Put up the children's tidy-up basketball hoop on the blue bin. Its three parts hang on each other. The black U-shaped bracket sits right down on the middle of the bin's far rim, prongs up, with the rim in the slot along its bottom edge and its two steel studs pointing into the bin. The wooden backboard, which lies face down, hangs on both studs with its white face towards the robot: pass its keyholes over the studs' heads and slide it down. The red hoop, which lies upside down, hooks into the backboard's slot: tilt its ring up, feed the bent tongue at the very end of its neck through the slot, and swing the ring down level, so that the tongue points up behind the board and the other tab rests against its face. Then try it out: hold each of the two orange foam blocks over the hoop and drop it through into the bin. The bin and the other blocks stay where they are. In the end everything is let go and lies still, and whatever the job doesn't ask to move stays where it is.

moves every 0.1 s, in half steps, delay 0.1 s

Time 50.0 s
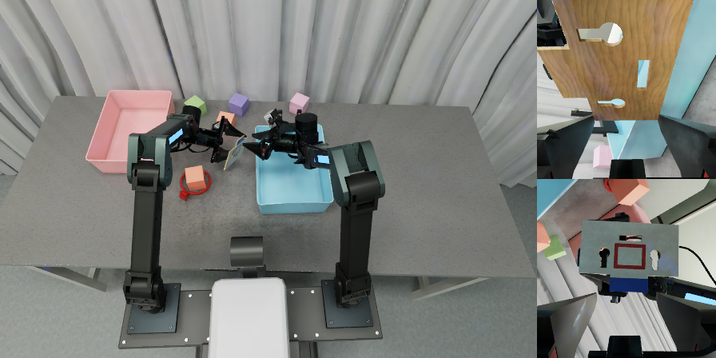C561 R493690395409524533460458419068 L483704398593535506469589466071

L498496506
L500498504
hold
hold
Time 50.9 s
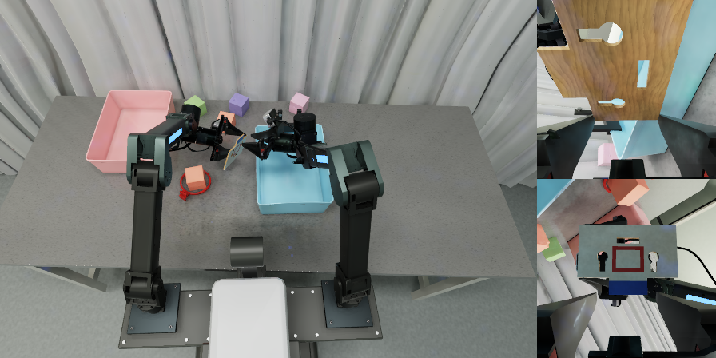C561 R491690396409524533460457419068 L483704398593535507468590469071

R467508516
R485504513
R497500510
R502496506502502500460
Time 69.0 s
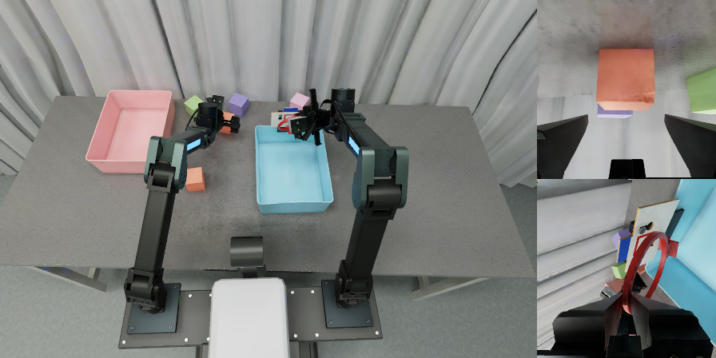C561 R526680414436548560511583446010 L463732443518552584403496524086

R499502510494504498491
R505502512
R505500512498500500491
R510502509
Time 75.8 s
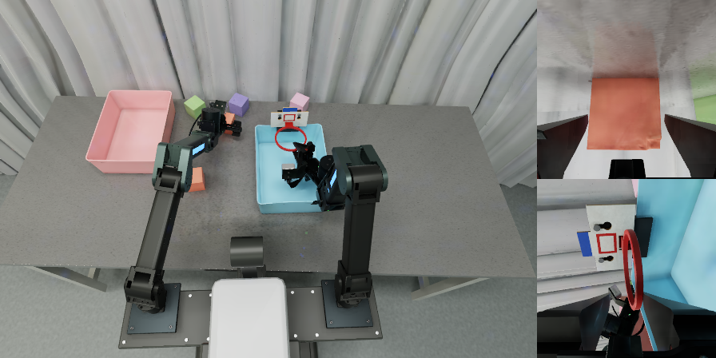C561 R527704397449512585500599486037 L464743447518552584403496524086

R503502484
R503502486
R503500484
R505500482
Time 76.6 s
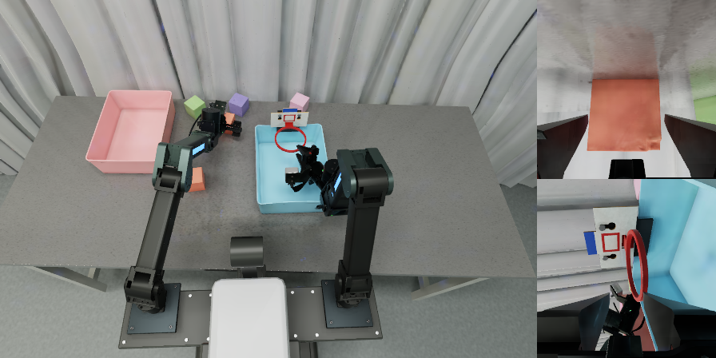C561 R529702393449512585500599486038 L464743447518552584403496524078

R496506494 L500500500500500500460
R496506494 L500500500502500500460
R496506494 L498500500502500500460
R498506496 L500500500500500500460
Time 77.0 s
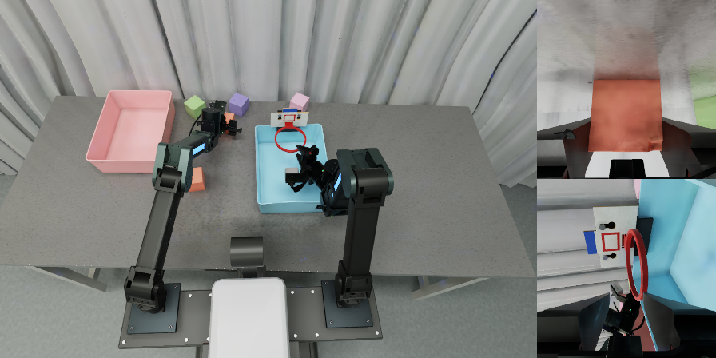C561 R529702393448512585500599486038 L464743447518552584403496523053

R498504496 L500500500500500500460
hold
hold
hold
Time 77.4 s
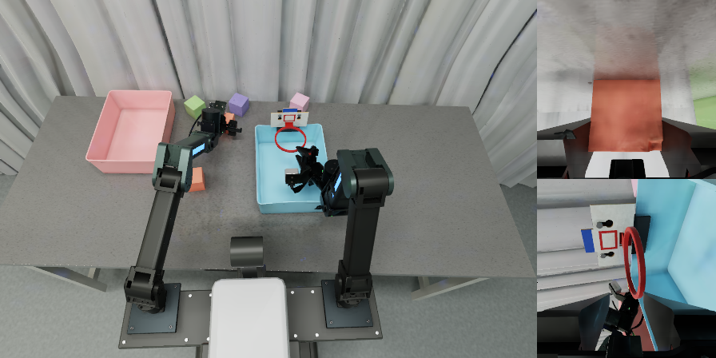C561 R529702392448513584500599485038 L464743447518552584403496523053

hold
R514488493500504500500 L500478500
R531478486500508500500 L500458500
R562458470500514500500 L497424478502502500490
R585448455500520500500 L494398458502506500490
R583450457500520500500 L517382443504508498490
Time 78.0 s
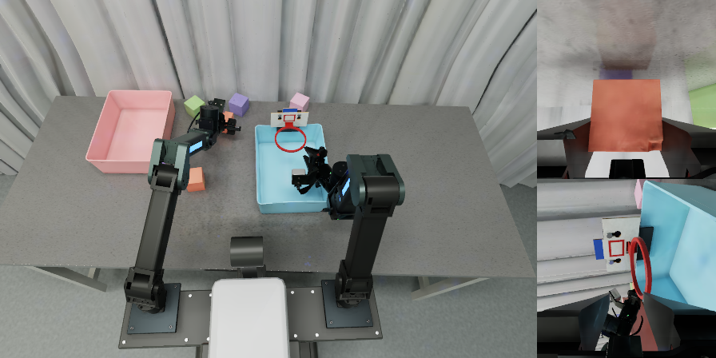C561 R537696387454513588499599485038 L463735443518554582403496524053

R570462462498516500500 L542382432506508498490
R548478475498510500500 L574400426504510498490
R529488484498506500500 L597412426502510500490
R511496491 L606430428502508500490
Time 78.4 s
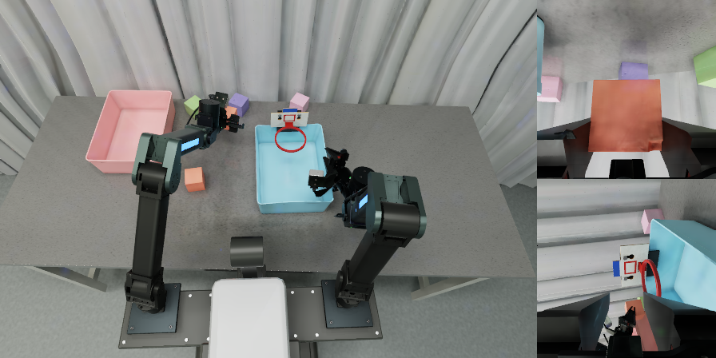C561 R549689381463512592497599485038 L472715430523552582404496529053

R504498496 L608440432500506500490
L616458439498506498490
L622468443498506498490
L627486451500506500490
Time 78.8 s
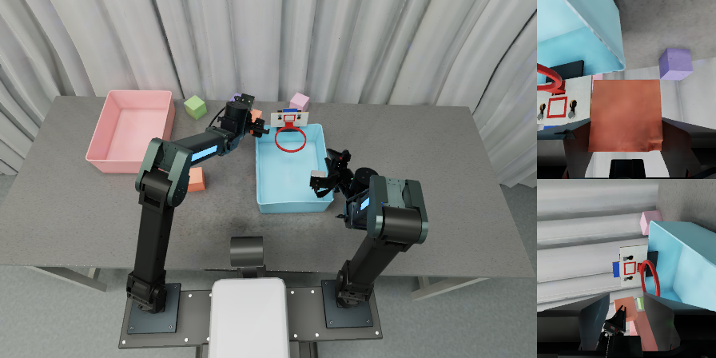C561 R550688380463513592497599485038 L494705417528552581406496535053

L628492461500506500490
L612506475
L591520483498502500490
L558518493
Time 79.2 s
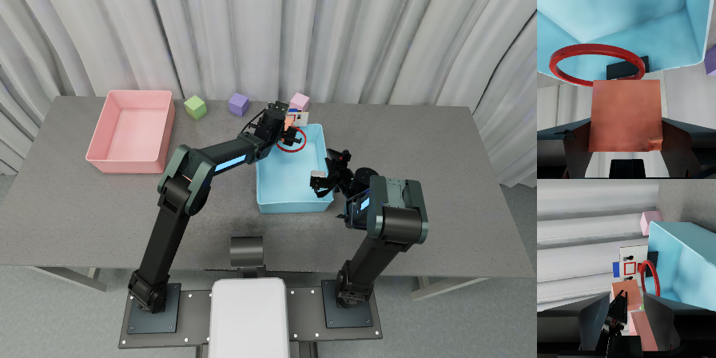C561 R550688380463513592497599485038 L519705409533551579409496540053

L534510500
L512500503
L502496502
L500496502
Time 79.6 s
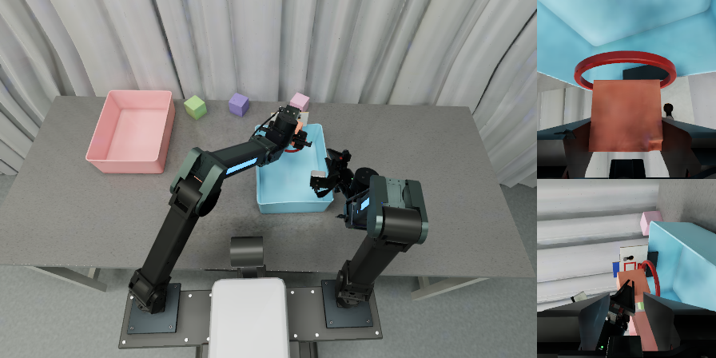C561 R550688380463513592497599485038 L525708409532552579409496540053

L500496502
L500496502
L500496502
hold
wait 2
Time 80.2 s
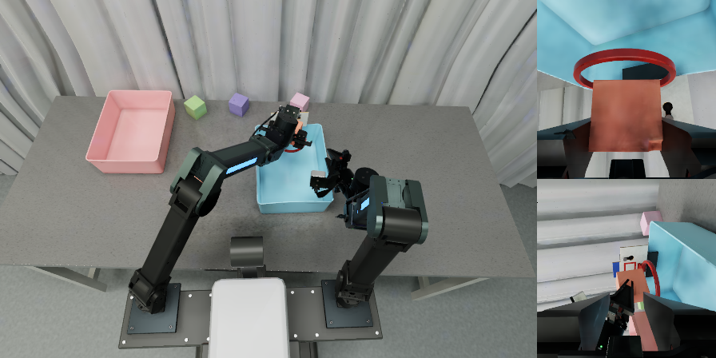C561 R550688380463513592497599485038 L525707409532552579408496540053

hold
L500500500500502500534
L500500500500502500534
L500500500500502500527
L502500498500502500507
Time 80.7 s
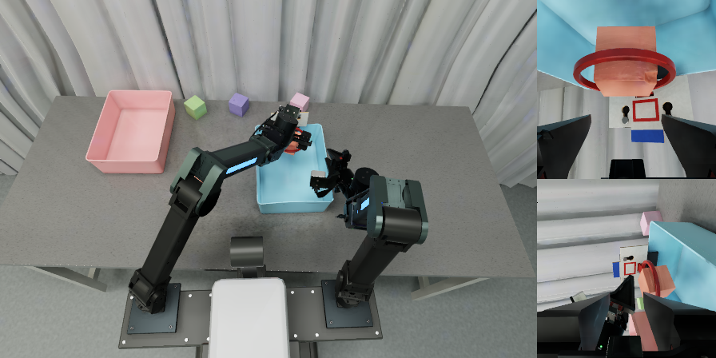C561 R550688380463513592497599485038 L525707409532552579408496540082

L502500498
hold
hold
L494480494
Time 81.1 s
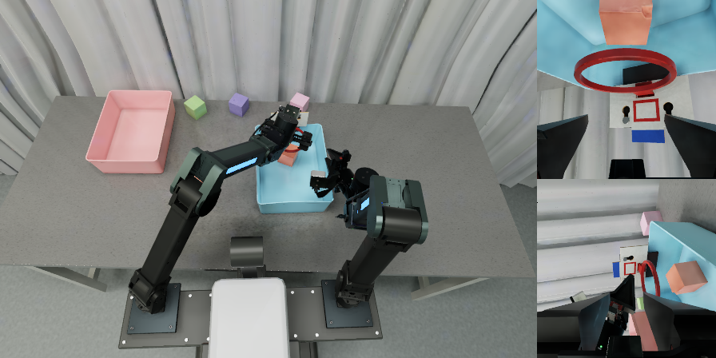C561 R550688380463513592497599485038 L525707409532552579408496540086

L487460485500498500500
L456436469
L426428456
L397448452
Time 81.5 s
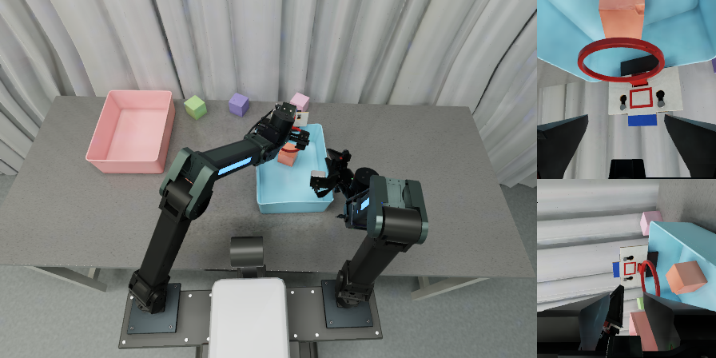C561 R550688380463513592497599485038 L522701405533552579409496540086

L383470451
L377496451502486500500
L377506453504476500500
L378518457504470498500
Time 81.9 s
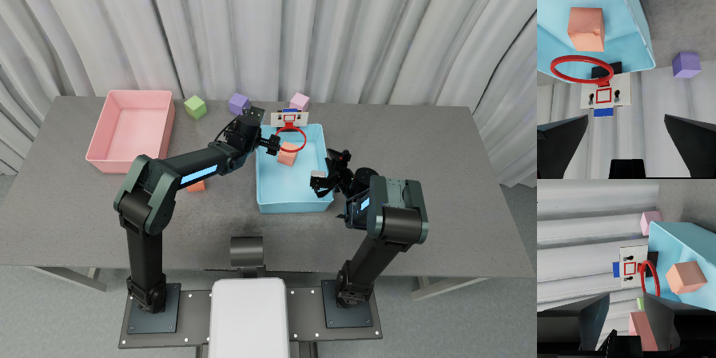C561 R550688380463513592497599485038 L499695395529553580407496536086

L378524461504468498500
L376536465504466498500
L380542465504468498500
L384554469504468498500
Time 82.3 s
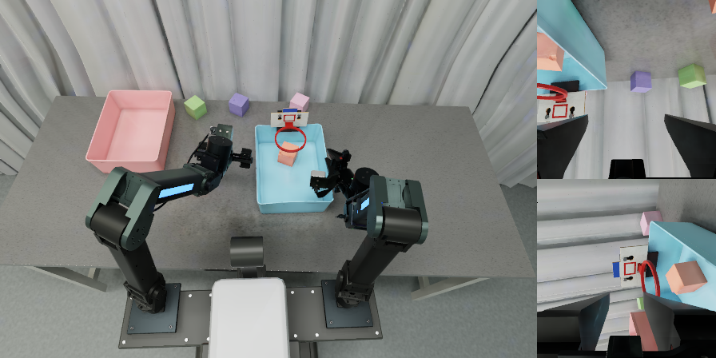C561 R550688380463513592497599485038 L473703385510553584401495515086

L387560473504468498500
L397570480504468496500
L403580484504468498500
L426574494506474498500
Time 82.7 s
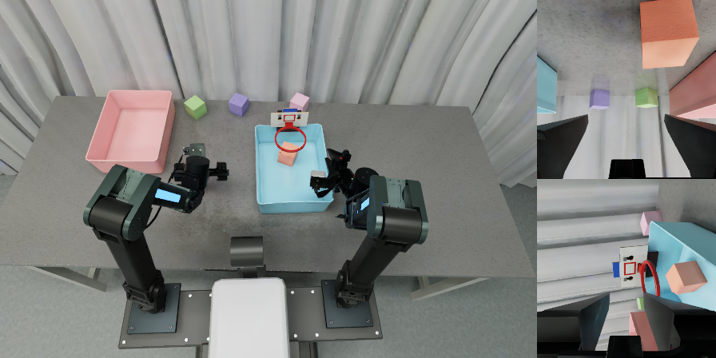C561 R550688380463513592497599485038 L453718380493553584400495495086

L448562501506478498500
L470540506506484498500
L480528505506488498500
L490510505506492498500
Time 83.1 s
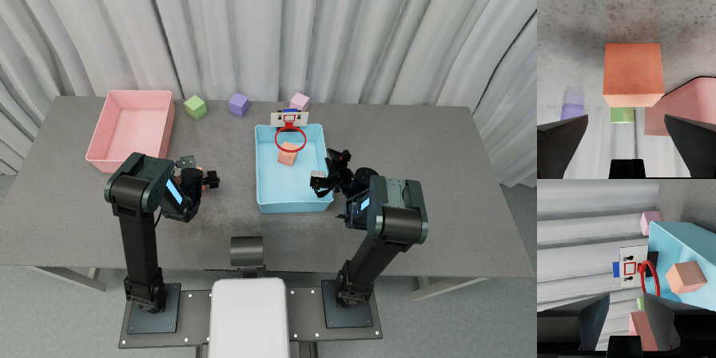C561 R550688380463513592497599485038 L444730380484553583401495484086

L494500504
L498494502
hold
hold
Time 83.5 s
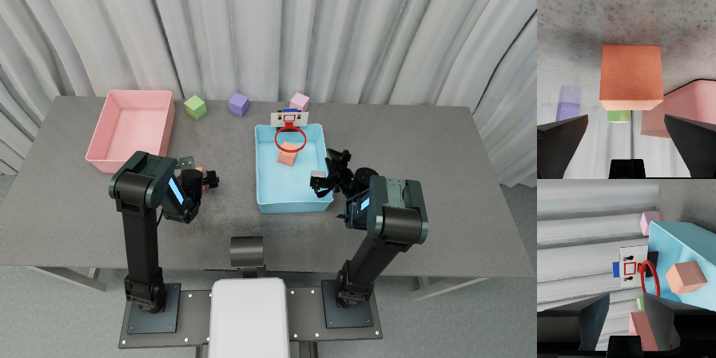C561 R550688380463513592497599485038 L443732381482551584402496481086

L496498500
hold
hold
hold
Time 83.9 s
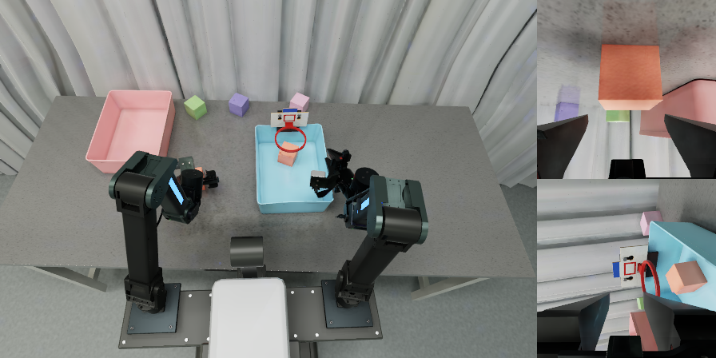C561 R550688380463513592497599485038 L443732381481551584402496480086

L500516504500502500500
L500530506498504500500
L502526504
L502520508
L501520510
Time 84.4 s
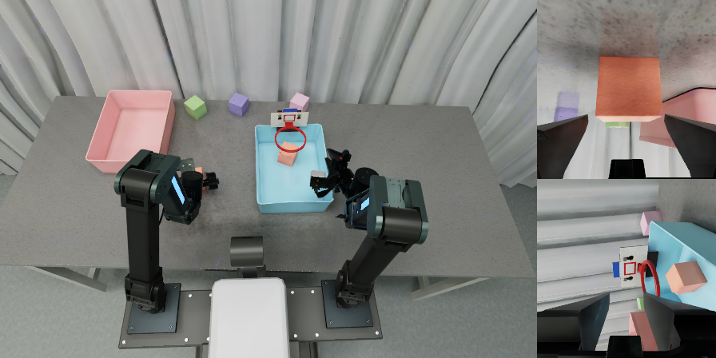C561 R550688380463513592497599485038 L443736381482552584402497481086

L500522508
L502518506
L502516506
L502512504
